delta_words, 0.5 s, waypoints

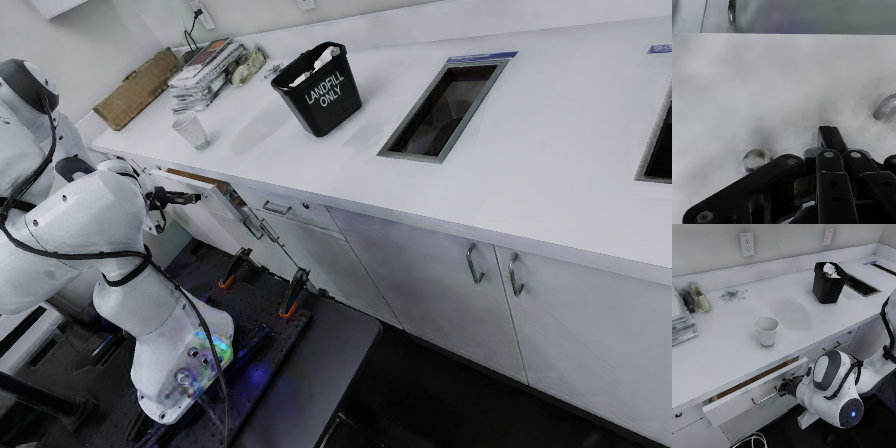R -790 634 991, 43 71 56, -80 1 60, 0. Camera 533, -29 66 69, 91 41 0

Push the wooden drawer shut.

R right 41 down 1 away 55 tipaway 1 ccw 1 open 1
